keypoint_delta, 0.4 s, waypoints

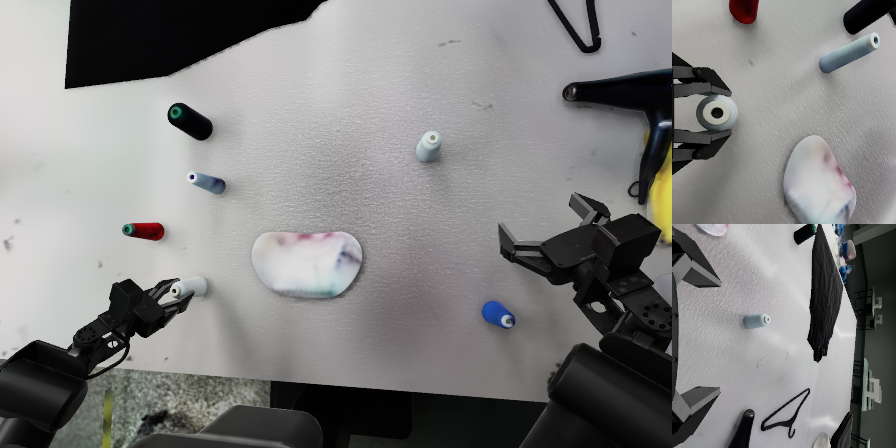R 220 560 62, -32 57 76, 92 1 39, 107. L -487 717 -103, 30 87 39, 80 0 -60, 41. Camera 792, -16 98 7, 99 16 0

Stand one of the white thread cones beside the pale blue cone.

L501463500467500527533499478
